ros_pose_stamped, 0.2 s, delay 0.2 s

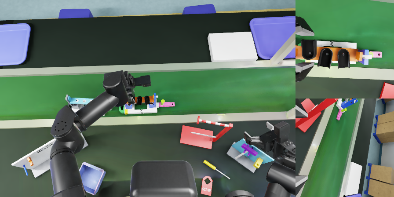R 354 -427 252, 75 33 -57, 40 -92 -1, 107. L 547 127 140, 2 -17 -98, -99 -11 0, 57. Camera 76 23 1252, 38 2 -92, 1 -100 -2
right_pose: {position: {x: 0.3541, y: -0.4267, z: 0.2519}, orientation: {x: -0.869, y: -0.179, z: -0.450, w: 0.100}}
right_gripper: {position: 0.1066}
left_pose: {position: {x: 0.5473, y: 0.1275, z: 0.1398}, orientation: {x: 0.742, y: -0.665, z: 0.066, w: 0.057}}
left_gripper: {position: 0.0570}

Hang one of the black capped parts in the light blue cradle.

left_pose: {position: {x: 0.5460, y: 0.1274, z: 0.1296}, orientation: {x: 0.742, y: -0.665, z: 0.064, w: 0.060}}
left_gripper: {position: 0.0517}
